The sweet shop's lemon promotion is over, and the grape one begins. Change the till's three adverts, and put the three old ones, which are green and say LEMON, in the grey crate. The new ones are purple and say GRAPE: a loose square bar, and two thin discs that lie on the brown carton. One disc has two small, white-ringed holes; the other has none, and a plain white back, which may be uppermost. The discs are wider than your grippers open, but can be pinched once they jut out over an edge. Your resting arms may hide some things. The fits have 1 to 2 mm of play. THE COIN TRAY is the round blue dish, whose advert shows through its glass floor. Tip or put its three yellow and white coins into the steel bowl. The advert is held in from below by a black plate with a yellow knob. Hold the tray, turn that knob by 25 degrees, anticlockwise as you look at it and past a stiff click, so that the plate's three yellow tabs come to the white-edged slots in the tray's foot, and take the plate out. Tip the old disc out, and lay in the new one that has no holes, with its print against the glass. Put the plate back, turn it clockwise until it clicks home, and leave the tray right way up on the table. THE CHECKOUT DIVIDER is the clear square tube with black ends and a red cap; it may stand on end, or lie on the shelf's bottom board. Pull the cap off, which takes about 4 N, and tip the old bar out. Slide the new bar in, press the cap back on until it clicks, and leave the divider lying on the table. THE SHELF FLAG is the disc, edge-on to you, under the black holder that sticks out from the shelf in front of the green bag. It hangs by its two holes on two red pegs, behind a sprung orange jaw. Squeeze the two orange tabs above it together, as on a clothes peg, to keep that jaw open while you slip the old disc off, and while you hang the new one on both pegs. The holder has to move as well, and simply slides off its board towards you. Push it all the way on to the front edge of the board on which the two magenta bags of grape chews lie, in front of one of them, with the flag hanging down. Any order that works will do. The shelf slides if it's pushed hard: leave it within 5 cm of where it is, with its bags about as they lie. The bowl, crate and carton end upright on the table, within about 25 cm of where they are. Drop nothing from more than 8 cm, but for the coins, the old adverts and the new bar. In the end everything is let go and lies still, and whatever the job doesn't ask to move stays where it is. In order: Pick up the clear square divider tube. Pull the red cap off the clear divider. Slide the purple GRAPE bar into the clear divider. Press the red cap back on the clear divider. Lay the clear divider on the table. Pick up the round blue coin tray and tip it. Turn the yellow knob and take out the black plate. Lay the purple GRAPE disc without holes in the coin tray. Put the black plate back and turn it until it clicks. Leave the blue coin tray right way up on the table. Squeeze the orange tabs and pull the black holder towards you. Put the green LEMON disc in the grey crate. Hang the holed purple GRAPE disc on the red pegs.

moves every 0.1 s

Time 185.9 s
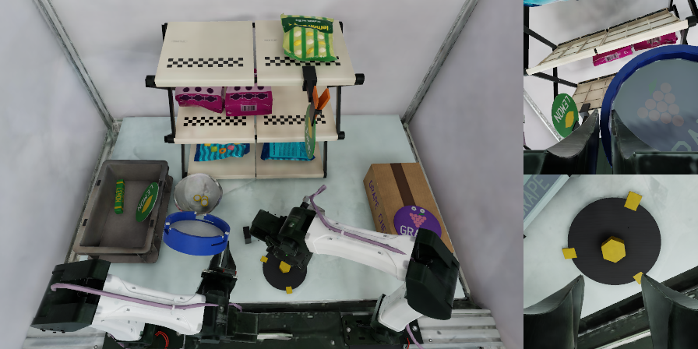C556 R519708323514592536586506450055 L477682320499526596407465509010

R505520499500496493500 L482506500498499511491
R506518498500496493500 L483507500498499510491
R506517498500497493500 L484505500498499509491
R506518497499497493500 L485505500498499509491
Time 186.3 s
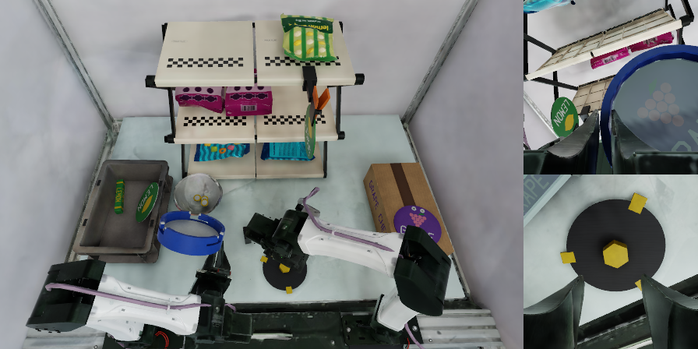C556 R518711324516591537588504452055 L474682320498526596408461508010

R506517497499497493500 L485506500498499509491
R507514497500497494500 L487506499498499509491
R508511497500497494500 L490506499498499508491
R508509496500498495500 L492505499498500507491
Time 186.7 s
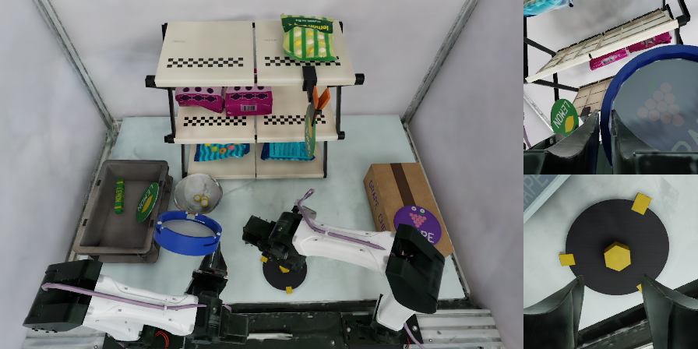C556 R517713324517591537588502453055 L472682320497526596409460509010

R510508496499498495500 L493505500498499507491
R510508497499499495500 L493505500498499507491
R510508497499499496500 L494505500498499507491
R509507497499499496500 L495505500498499506491
